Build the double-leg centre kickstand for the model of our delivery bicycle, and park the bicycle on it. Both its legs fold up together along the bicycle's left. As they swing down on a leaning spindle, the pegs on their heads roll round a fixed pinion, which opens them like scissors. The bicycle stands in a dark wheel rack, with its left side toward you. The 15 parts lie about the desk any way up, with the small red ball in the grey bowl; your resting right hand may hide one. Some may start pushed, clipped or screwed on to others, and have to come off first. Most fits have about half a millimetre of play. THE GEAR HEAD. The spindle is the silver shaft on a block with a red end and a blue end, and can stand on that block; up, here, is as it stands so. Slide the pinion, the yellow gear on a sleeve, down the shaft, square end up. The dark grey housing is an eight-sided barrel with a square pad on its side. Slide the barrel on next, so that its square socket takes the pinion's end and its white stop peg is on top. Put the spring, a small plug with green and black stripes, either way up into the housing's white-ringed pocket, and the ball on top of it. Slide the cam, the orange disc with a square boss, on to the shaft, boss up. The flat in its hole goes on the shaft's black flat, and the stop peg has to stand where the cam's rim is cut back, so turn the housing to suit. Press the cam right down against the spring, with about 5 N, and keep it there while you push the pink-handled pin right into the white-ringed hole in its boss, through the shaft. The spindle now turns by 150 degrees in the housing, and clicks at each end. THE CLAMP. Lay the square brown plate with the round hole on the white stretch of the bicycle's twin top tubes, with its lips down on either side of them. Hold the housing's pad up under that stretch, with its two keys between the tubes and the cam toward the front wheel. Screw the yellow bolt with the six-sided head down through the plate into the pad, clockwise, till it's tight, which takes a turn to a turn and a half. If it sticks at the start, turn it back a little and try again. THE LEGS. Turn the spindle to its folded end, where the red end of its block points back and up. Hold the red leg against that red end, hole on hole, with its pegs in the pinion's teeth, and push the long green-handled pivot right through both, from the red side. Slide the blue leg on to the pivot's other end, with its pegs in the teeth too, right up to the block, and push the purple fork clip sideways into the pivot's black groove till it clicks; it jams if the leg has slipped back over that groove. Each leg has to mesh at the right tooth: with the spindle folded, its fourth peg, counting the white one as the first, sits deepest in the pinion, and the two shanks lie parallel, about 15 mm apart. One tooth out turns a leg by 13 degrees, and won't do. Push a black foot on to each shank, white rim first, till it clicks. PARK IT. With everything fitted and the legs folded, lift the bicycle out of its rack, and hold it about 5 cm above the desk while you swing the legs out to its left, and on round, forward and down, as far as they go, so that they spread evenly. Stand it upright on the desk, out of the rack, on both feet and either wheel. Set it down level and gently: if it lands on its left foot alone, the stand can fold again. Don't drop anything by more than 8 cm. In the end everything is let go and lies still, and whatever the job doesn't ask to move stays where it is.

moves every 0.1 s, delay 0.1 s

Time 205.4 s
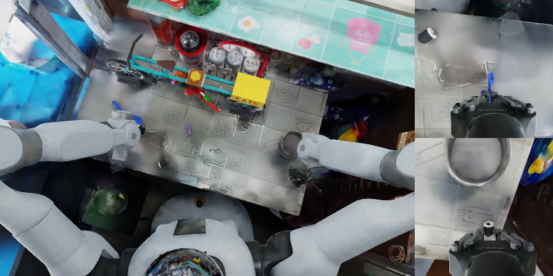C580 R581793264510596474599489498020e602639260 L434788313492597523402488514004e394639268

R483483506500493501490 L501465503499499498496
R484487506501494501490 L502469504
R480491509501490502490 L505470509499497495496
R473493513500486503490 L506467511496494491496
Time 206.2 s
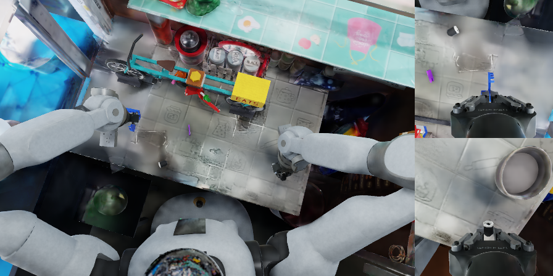C580 R565785271511597477597495523020e594635264 L437767316505599513400504505004e387631254

R481498513501488502490 L503478517498494492496
R474498516500485503490 L507477513495493490496
R478499513500489502490e471494515 L503480516498494492496
R478499514501489502490e465491514 L501486512500496495496
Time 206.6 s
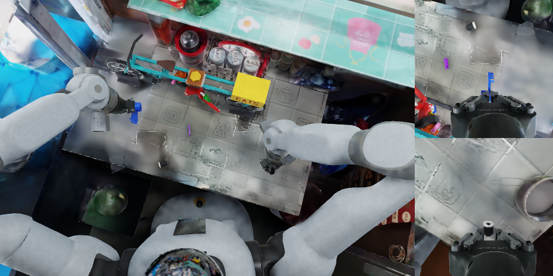C580 R555784276510597479592499540020e585633271 L439759322516598508401517495004e385631251

R475498517501486503490 L503488507499497495496
R480498513500489502490 L502491506499498497496
R478500511500489502490e468495511 L500494505496480497496
R471500512500486502490e460495513 L500497502492462496496
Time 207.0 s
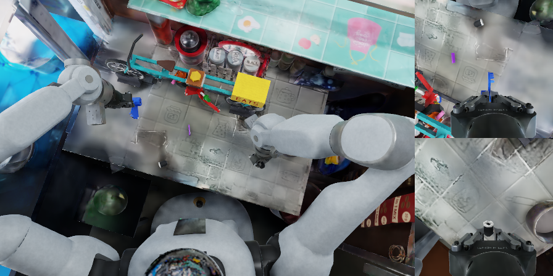C580 R546783281510598481584502554020e575631275 L441755324522597507404523485004e384631250

R479500511501489501490 L496498502494473499496
R477504503500491499490 L496499501495475499496e502498500
R470507497500489498490 L499498502493466497496e500500499
R470507497500489498490 L500498500494470497496
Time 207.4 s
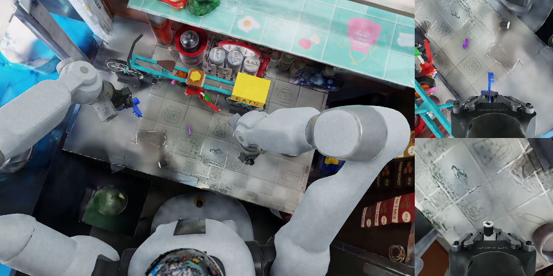C580 R536784284512598483575502567020e563631279 L440755325522597508422522441004e389628251

R472509494499490498490 L499499501494469497496
R470512491499490496490 L499499500492463496496
R476510492500492497490e483518516 L499498500494472498496
R484511495500495498490e500521516 L499498501493468498496
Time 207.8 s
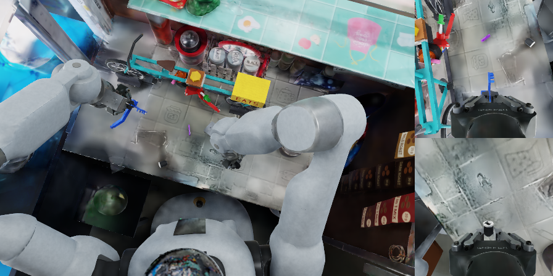C580 R524787281519597485564500576020e549634285 L440755326523597509460518410004e390627252

R486512495499497499490 L500498500490457496496e492506500
R490513497 L499498501490454495496e489508500
R496512499e509519512 L501499501490453494496
R500510501e517519511 L500499501490453495496
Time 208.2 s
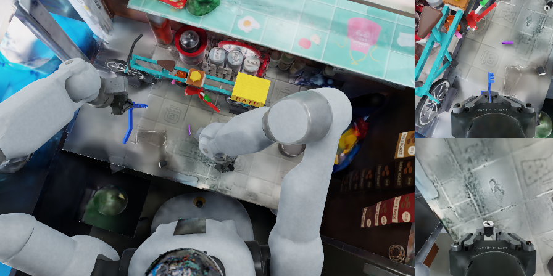C580 R520792279522597485561498579020e548641290 L438755327523597510522505403004e388629252

R498507499 L501498501490453495496
R499503501500500501514 L501498501490453495496e523483500
R499501501500500500514 L500498501490453495496e548468502
R498497501500500500511e510503501 L497500504496471497496e538475500
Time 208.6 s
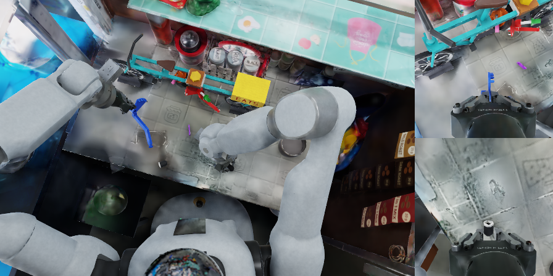C580 R520794279521597485561499579025e552645292 L439756326525596510578487439004e390628252

R498492502e511501499 L498502505501488496496e517488498
R495487506502501503500 L506506504505497491496
R495483510505501504500 L512508506508499487496
R494483516509501508500 L515511505509499484496e478513497
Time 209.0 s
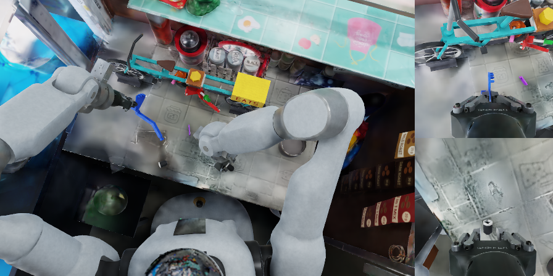C580 R519790281519597487561499579032e557644290 L440757329531593518586480453004e396624252

R495486519513501511500 L516513504509499483496e476517500
R496487519514501512500 L515513503509499484496
R497489518514501512500 L516513504509498483496
R497489519514502512500 L518511505509499483496
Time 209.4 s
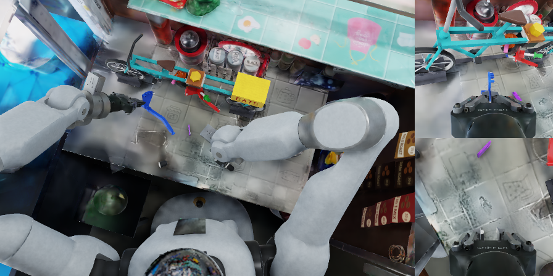C580 R516784289504600505563494578032e569639284 L446762332551580532581468451004e385632252

R498490518513502512500 L517512505509499483496
R498490518514501512500 L517510506510498483496
R498490519514502513500 L516511506510498483496
R498490517513502513500 L516510507509499483496
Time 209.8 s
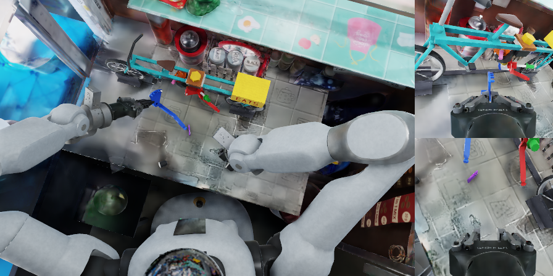C580 R514779298486595526565489575032e583640278 L453767335567560543573457446004e374647254

R498490519513502512500 L515510508509499483496e482549509
R498490518514502512500 L514510510510498484496e486551510
R498491518514502512500 L513511510510498484496
R498493516512502512500 L514510510510499484496
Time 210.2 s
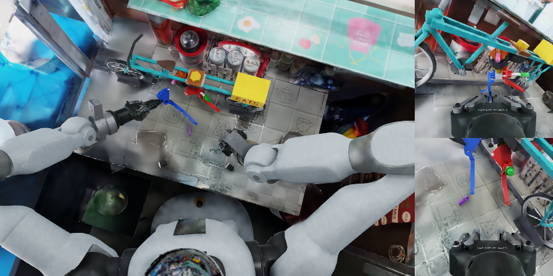C580 R513774308470583547569485571032e595645273 L460771337578536551562449441004e368667259

R498492517513502513500 L512511511510498484496
R499492518513502513500e524529495 L515513512508498488496e505550513
R500495515511502511500e521529497 L517514513506499492496e508542512
R502499512507502507500 L512505511504500495496
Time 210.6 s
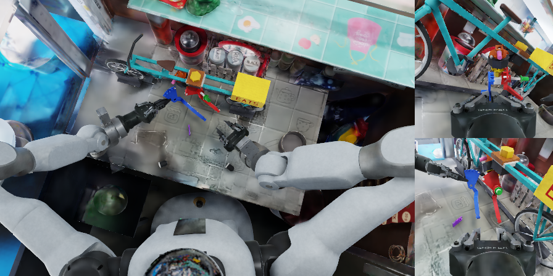C580 R510769315456565562572485567032e603653271 L466777341582514555553445436004e369686265

R502500509505501505500 L509504510502500498496
R501498509505501505500 L508504510
R502499508505502504500 L510504508
R501500507504501503500 L507503508
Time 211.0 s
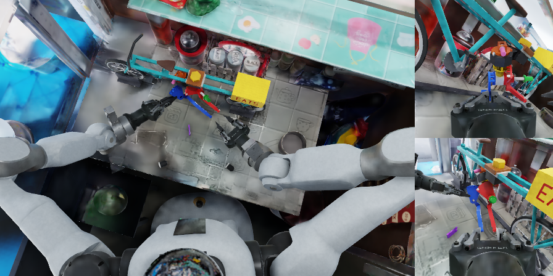C580 R510768319452555568575485565032e607659271 L471780344583510555551445434004e372692268

R500500505503500503500 L506501507
R501500504502500502500 L505500505
R502500504502501502500 L504500505
R501499505503501503500 L505501505
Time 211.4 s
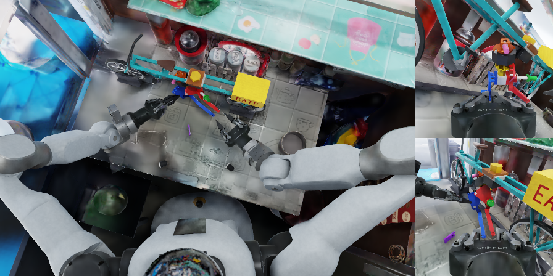C580 R510767321450551571575485564032e607662272 L473781346583510555551445434004e374694271

R500500505503501503500 L506501506
R501500504 L504500505
R501500502 L502498503
L500498502
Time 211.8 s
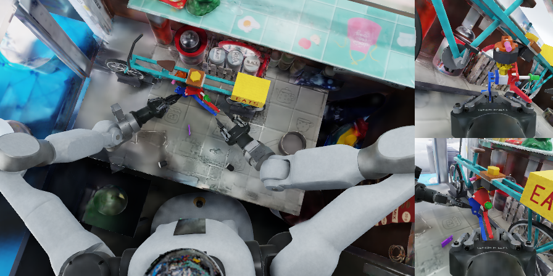C580 R510767322450547572576485563032e608664273 L475782347583510555551445434004e376695272

L500497502
L501497502
L501497502
L500498501
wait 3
R498498502502501504500 L503497504
R495496504503502508500 L506496507
R495496506503504512500 L510494511
R493493507504505515500e516540493 L511493513500500499496
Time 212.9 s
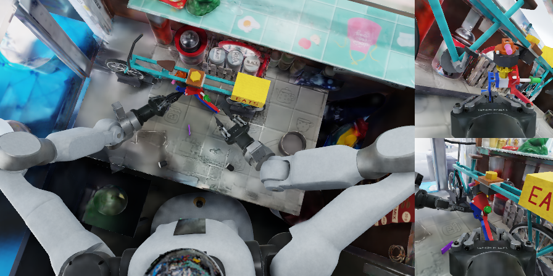C580 R509765323447540575579490561032e609669273 L476781349583510556551445434004e376695273

R493494507504506516500e518548490 L511492513
R495494508503506516500 L509493511
R496498505502504510500 L505496506
R497499504502503507500e508527491 L502494505
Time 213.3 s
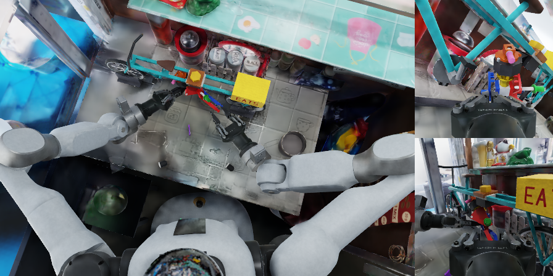C580 R506762326446524580583504555032e614683271 L480778353583509556550444434004e379695275

R494497503502502508500e510530487 L500494504
R499499503500502506500 L500494503
L500495501
Re507511489 L500495500e502493502
